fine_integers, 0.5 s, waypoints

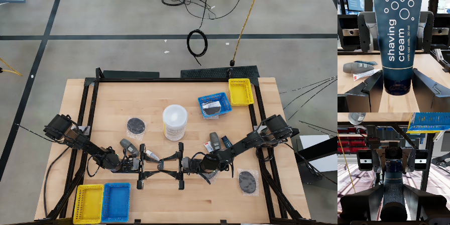R -143 43 182, 2 100 0, -100 2 0, 35. L -143 55 149, -2 -100 0, -100 2 0, 29. Camera -280 15 1011, 41 0 -91, -1 -100 0
-14341,4344,18221,-11924,12185,11972,3489,-14325,5522,14861,11967,-12197,11890,2924

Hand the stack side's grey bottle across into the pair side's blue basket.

-11683,-1139,18304,-12537,12270,11032,0,-11891,7952,13685,12190,-14014,12197,5198
